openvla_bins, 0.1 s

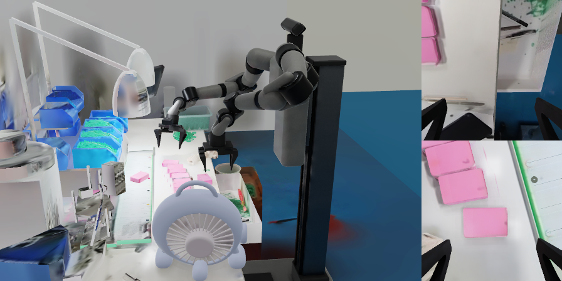R -180 23 2119, -9 98 -16, -99 -7 13, 88. L 26 99 1761, 2 94 33, 99 -6 11, 89. Camera 815, 0 -94 -34

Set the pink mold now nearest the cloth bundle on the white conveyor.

128 128 127 128 128 128 254 128 128 128 128 128 128 253
